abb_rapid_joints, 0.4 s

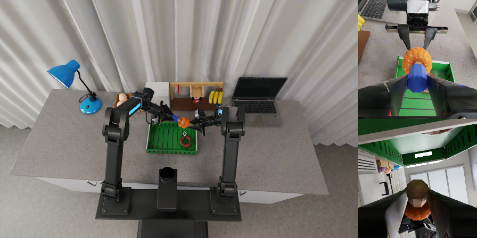R joints -3 137 84 -47 -68 -91, 391 -109 122, -2 93 -37, -98 4 17, 28. L joints -14 132 98 -47 58 -112, 407 -7 187, -14 -84 -52, -98 4 19, 28. Camera -133 -39 1094, 50 0 -86, 0 -100 0
T_ROB_R: MoveAbsJ [-2.8,137.5,84.2,-47.3,-68.4,-91.2], vmax, fine, tool0;
T_ROB_R: g_MoveTo 27.9;
T_ROB_L: MoveAbsJ [-14.0,132.5,98.1,-47.2,58.1,-112.3], vmax, fine, tool0;
T_ROB_L: g_MoveTo 28.4;

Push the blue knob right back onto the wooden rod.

T_ROB_R: MoveAbsJ [-3.0,137.6,84.7,-48.0,-68.5,-91.8], vmax, fine, tool0;
T_ROB_R: g_MoveTo 0.0;
T_ROB_L: MoveAbsJ [-12.8,132.0,99.1,-50.2,58.0,-109.5], vmax, fine, tool0;
T_ROB_L: g_MoveTo 50.0;
